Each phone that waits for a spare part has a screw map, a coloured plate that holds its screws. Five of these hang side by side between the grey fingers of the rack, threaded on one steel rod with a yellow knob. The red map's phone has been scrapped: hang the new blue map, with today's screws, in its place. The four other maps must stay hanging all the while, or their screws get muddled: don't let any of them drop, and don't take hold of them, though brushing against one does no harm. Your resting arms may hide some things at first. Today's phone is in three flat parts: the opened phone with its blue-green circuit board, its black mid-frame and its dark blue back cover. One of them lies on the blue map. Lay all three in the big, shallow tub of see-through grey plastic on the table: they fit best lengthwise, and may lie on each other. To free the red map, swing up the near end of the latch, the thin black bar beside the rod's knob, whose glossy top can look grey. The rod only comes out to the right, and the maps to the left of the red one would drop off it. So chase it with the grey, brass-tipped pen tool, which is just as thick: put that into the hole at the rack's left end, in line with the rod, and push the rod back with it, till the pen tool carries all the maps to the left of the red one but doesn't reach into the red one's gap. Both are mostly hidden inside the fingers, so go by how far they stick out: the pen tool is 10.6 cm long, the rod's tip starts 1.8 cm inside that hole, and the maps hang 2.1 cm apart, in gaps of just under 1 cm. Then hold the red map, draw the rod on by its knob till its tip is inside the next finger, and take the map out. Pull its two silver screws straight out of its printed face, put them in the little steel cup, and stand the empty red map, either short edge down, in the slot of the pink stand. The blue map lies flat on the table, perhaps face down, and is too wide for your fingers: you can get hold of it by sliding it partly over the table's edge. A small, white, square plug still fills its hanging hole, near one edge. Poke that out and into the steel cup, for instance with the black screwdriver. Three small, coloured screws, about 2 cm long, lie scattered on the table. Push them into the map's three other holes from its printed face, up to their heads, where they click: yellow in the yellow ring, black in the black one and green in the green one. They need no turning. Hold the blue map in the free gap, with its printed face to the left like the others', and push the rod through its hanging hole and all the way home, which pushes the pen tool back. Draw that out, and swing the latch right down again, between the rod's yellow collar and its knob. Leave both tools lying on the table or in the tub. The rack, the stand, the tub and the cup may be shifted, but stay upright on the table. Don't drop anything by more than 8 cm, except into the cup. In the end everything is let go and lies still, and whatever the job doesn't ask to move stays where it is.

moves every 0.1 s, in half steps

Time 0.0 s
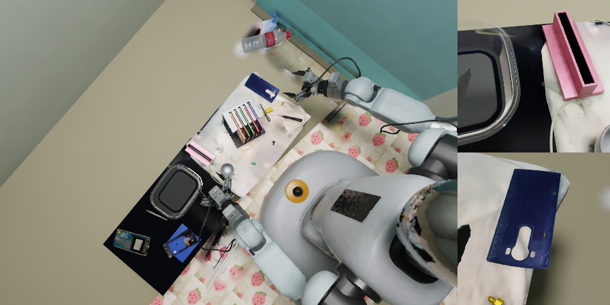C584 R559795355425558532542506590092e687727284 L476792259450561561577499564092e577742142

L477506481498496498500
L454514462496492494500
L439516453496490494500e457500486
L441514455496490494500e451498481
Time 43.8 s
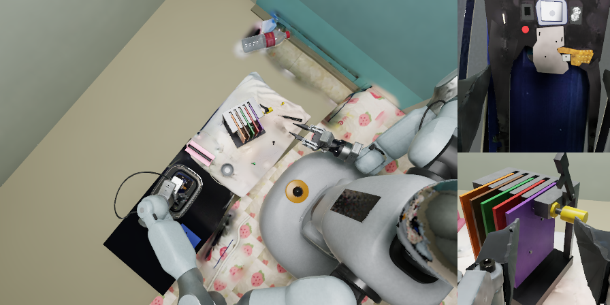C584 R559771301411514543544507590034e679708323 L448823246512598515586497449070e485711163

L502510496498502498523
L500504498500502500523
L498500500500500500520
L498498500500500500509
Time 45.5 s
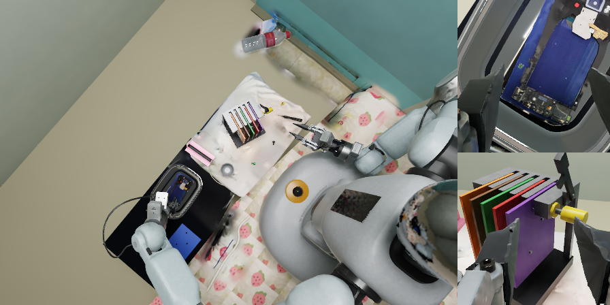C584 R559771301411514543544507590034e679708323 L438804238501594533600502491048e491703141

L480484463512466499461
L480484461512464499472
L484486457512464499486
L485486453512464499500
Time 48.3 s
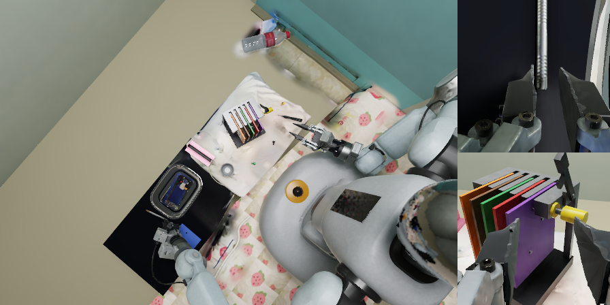C584 R559771301411514543544507590034e679708323 L427822212457581541544480587015e510709124

hold
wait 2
L500508500
L500512502
L500516502
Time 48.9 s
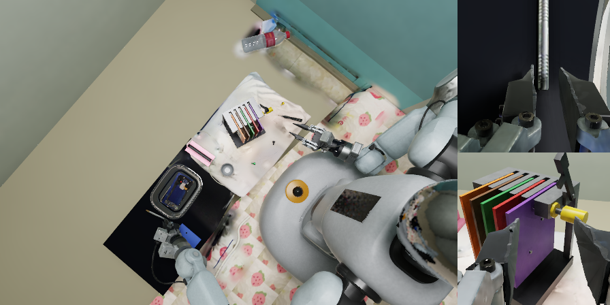C584 R559771301411514543544507590034e679708323 L427823212457581540544480587015e510710125

L498514504
L498514502
L498514502502498500500
L498510502
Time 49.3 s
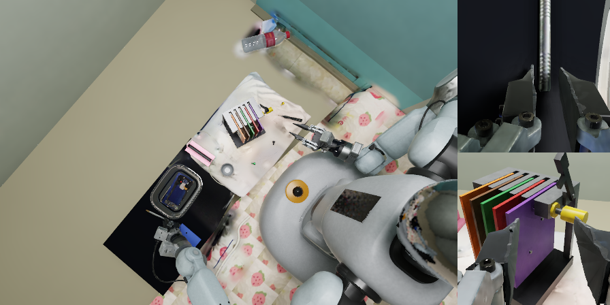C584 R559771301411514543544507590034e679708323 L426826213457581541544479588015e510712126

L500508500
L498504500
L500504500
L500504502
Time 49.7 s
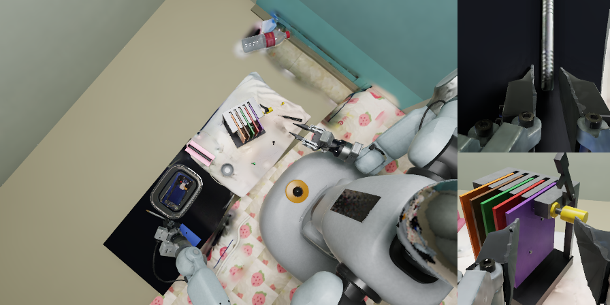C584 R559771301411514543544507590034e679708323 L426827213457581540544479588015e511713127

L500504502
L500504500
L500504500
hold
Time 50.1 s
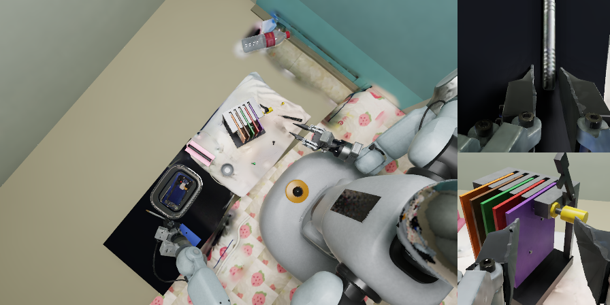C584 R559771301411514543544507590034e679708323 L426828213457581540544479588015e511714127

L500504502
L500504502
L502506500
L504508498
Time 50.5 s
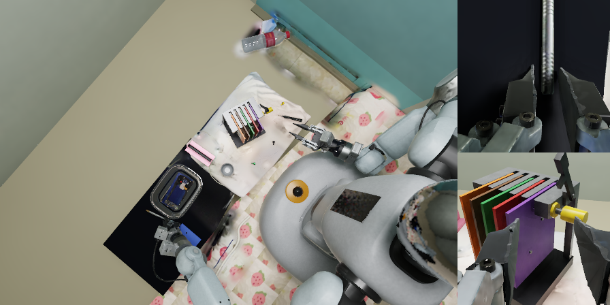C584 R559771301411514543544507590034e679708323 L426828213456580541544479588014e511714127

L504508498498500500485
L500500500500500500485
L500500500500500500491
L500500498500500500493
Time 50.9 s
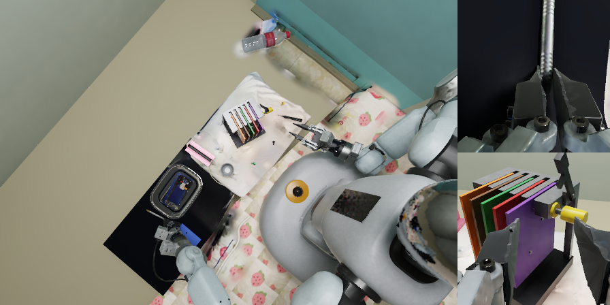C584 R559771301411514543544507590034e679708323 L426828213456580541544479588007e511713127

L500500498500500500493
L500500498500500500493
L502472492
L505442484
L510418499500512502493
L519414521500524502493
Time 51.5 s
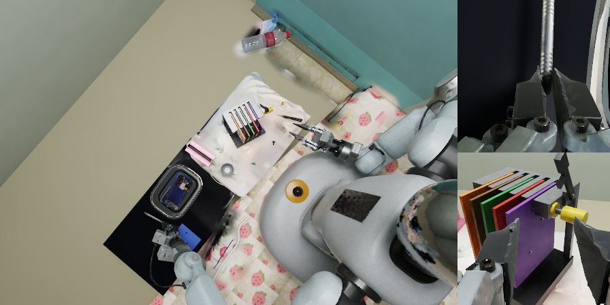C584 R559771301411514543544507590034e679708323 L427817212457580542548480585007e509705122

L524426537500532502493
L524438545500536504493
L525446549500538504493
L525444547500538504493
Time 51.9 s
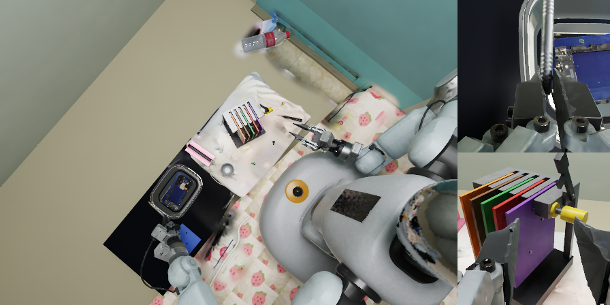C584 R559771301411514543544507590034e679708323 L432805220468579552569482570007e506695120

L523444547500536504493
L523444547500536504493
L523444547500538504493
L521444545500536504493
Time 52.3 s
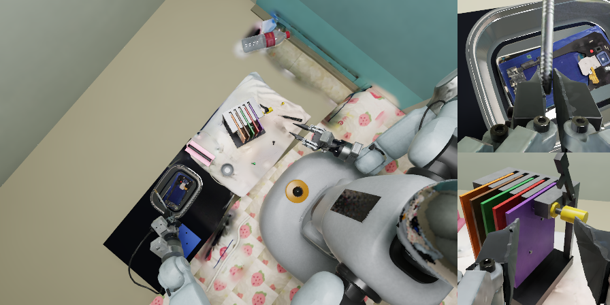C584 R559771301411514543544507590034e679708323 L438794230481578559585484549007e504691120

L521450545500536504493
L521456547500538504493
L521466547500536504493
L521472549500534504493
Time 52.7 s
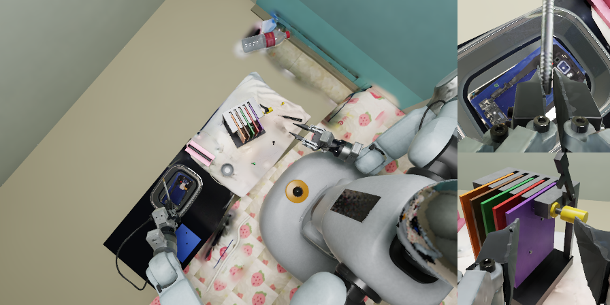C584 R559771301411514543544507590034e679708323 L443786239495578562596487524007e501692123

L525480551500536504493
L523486551500536504493
L525496551500536502493
L525500551500534502493
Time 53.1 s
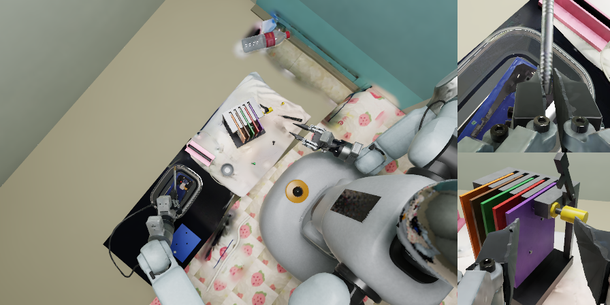C584 R559771301411514543544507590034e679708323 L450784249510578561599489498007e497699131

L525504553500534504493
L527506555500536504493
L529508554500536504493
L527506553500536504493
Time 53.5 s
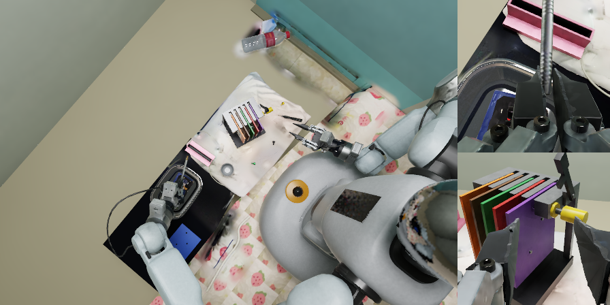C584 R559771301411514543544507590034e679708323 L457786259524579557595492471007e492705142

L529504552500536504493
L529504554500536504493
L531504552500536504493
L531502552500536504493
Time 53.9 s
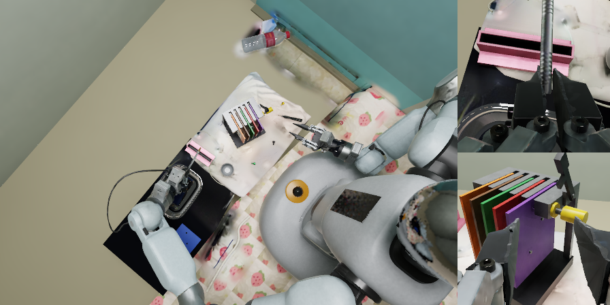C584 R559771301411514543544507590034e679708323 L464787269536580548584495447007e486709156

L531500550500536504493
L531500550500536504493
L531500550500534504493
L531500550500534504493
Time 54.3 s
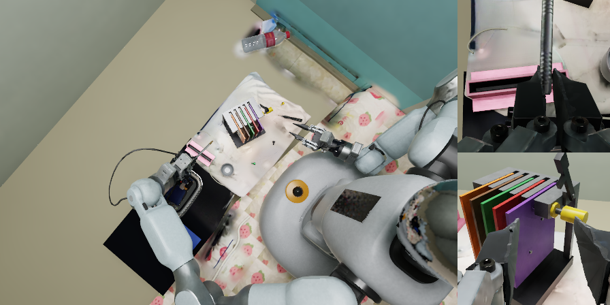C584 R559771301411514543544507590034e679708323 L472787279545581538568497426007e482710171

L524500541500528502493
L518500531500520502493
L513502523498518502493e486478545
L517500525500518502493e485474547
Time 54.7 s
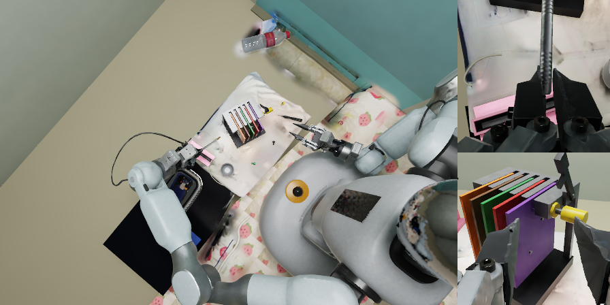C584 R559771301411514543544507590034e679708323 L476787285549581531555498416007e480709182

L515500521500514502493
L515502515498510502493
L515500513498508500493
L513498513
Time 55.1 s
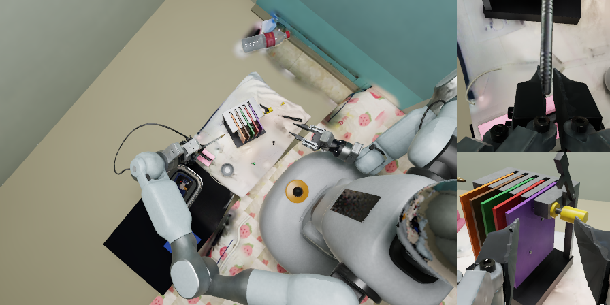C584 R559771301411514543544507590034e679708323 L479787288551582527549498413007e479707188

L511500509500504500493e491478511
L511500509500506502493e489474511
L506500508500506502493
L511500511
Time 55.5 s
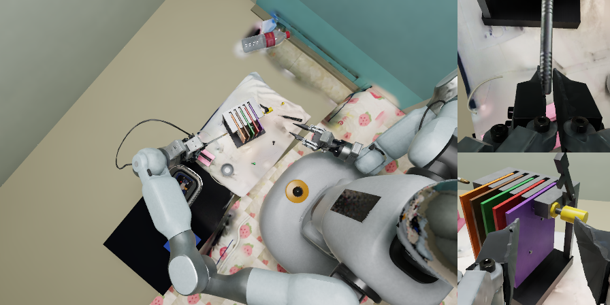C584 R559771301411514543544507590034e679708323 L481787290551582525546499411007e478704190

L506500506
Le496488502
Le496488502
hold
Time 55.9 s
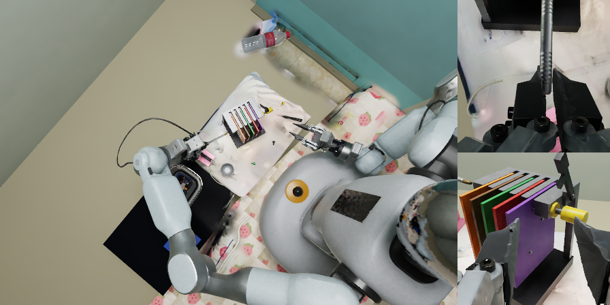C584 R559771301411514543544507590034e679708323 L482787290551582525546498411007e478703191

hold
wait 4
L506500504
L512502505
L514502505500498502493
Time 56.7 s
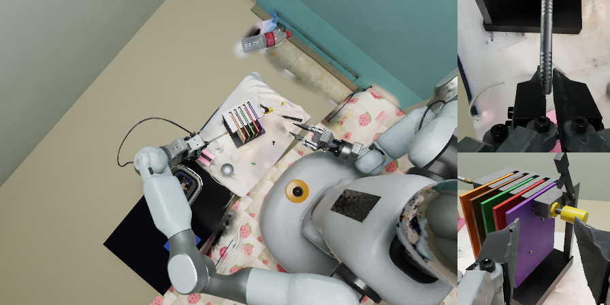C584 R559771301411514543544507590034e679708323 L483786291551582526546499411007e478703191

L514504503500496502493e495488490
L518506501e494486494
L516502501
L510498503
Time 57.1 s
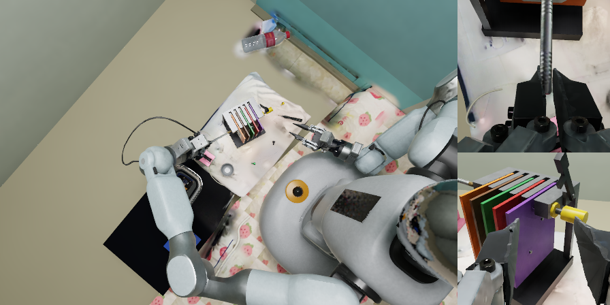C584 R559771301411514543544507590034e679708323 L486787292550582526547499412007e477701189

L508498504
L510500505
L514500507
L514500507e496488508
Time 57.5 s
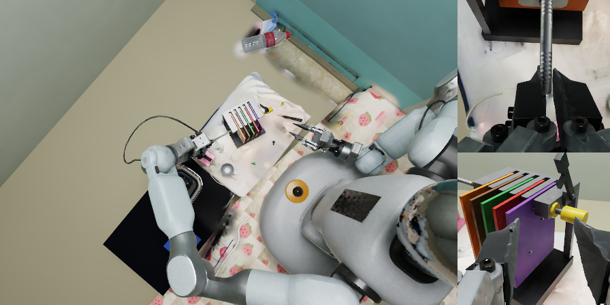C584 R559771301411514543544507590034e679708323 L487787293550582527548499412007e477701189

L510500505e494486508
L510498505
L512500507
L512500507
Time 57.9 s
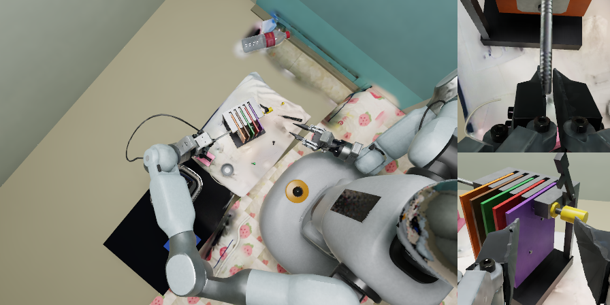C584 R559771301411514543544507590034e679708323 L489787294550583526548499412007e476699190

L515500509
L517500509
L515500509
L517500509
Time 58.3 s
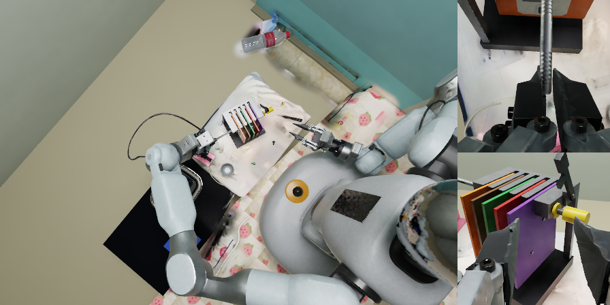C584 R559771301411514543544507590034e679708323 L490787295549583526548499412007e476699190

L521500511e499492510
L521500513e497492510
L521498511
L521498511
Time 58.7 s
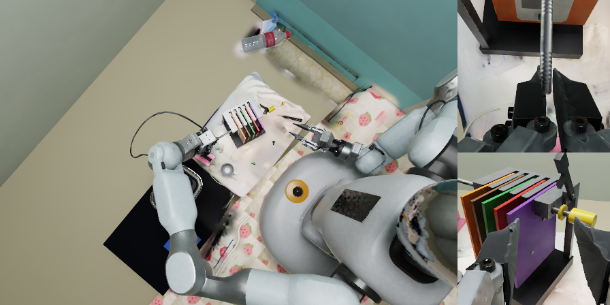C584 R559771301411514543544507590034e679708323 L492787296549583526548499412007e476698191

L521498511
L521498511
L523498513
L521498513
